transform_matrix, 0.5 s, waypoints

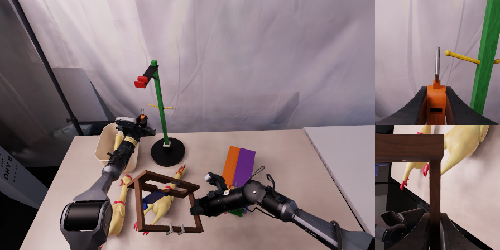R 192 28 227, 4 76 -65, 17 -64 -75, 9. L 560 235 309, 97 -26 0, -26 -97 3, 18. Camera -63 51 894, 70 -1 -71, -3 -100 -2
right matrix: 0.984 0.171 0.044 0.192 0.078 -0.643 0.762 0.028 0.159 -0.746 -0.647 0.227; gripper: 0.009
left matrix: 0.009 -0.259 0.966 0.560 0.026 -0.966 -0.259 0.235 1.000 0.028 -0.001 0.309; gripper: 0.018

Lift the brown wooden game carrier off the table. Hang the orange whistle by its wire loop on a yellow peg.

right matrix: 0.974 -0.220 0.052 0.172 -0.159 -0.503 0.849 0.029 -0.160 -0.836 -0.525 0.277; gripper: 0.000
left matrix: -0.021 -0.267 0.964 0.560 0.026 -0.964 -0.266 0.234 0.999 0.020 0.027 0.316; gripper: 0.000
